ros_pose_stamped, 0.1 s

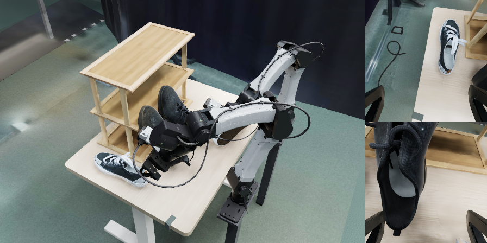R 251 30 124, 82 2 -57, 13 -98 16, 93. L 258 414 253, 68 12 -72, 18 -98 1, 98. Camera -190 950 1048, 38 -63 -67, -85 -52 0
right_pose: {position: {x: 0.2511, y: 0.0301, z: 0.1240}, orientation: {x: 0.881, y: 0.095, z: 0.461, w: 0.041}}
right_gripper: {position: 0.0929}
left_pose: {position: {x: 0.2578, y: 0.4136, z: 0.2531}, orientation: {x: -0.924, y: -0.083, z: -0.373, w: 0.031}}
left_gripper: {position: 0.0982}

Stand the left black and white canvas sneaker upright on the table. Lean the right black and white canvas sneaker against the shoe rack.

right_pose: {position: {x: 0.2424, y: 0.0333, z: 0.1410}, orientation: {x: 0.902, y: 0.155, z: 0.402, w: -0.029}}
right_gripper: {position: 0.0926}
left_pose: {position: {x: 0.2578, y: 0.4133, z: 0.2528}, orientation: {x: -0.924, y: -0.083, z: -0.372, w: 0.030}}
